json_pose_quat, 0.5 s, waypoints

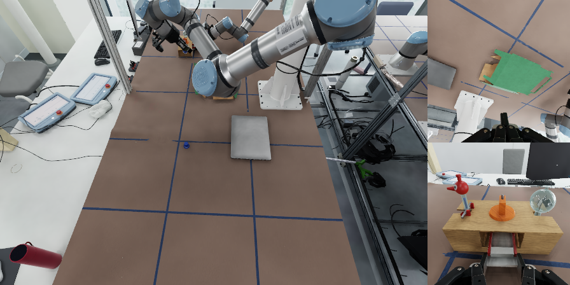R 578 -510 30, 80 4 -59, 4 -100 0, 52. L 548 40 342, -54 -28 -79, 46 -89 0, 0. Camera 378 1109 1013, 2 -58 -82, -100 -4 -1
{"right": {"position": [0.578, -0.510, 0.030], "rotation": [0.011, -0.892, -0.019, -0.451], "gripper": 0.052}, "left": {"position": [0.548, 0.040, 0.342], "rotation": [0.075, 0.920, 0.225, -0.312], "gripper": 0.000}}

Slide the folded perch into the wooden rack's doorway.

{"right": {"position": [0.586, -0.509, 0.030], "gripper": 0.012}, "left": {"position": [0.547, 0.040, 0.343], "rotation": [0.074, 0.922, 0.222, -0.310]}}
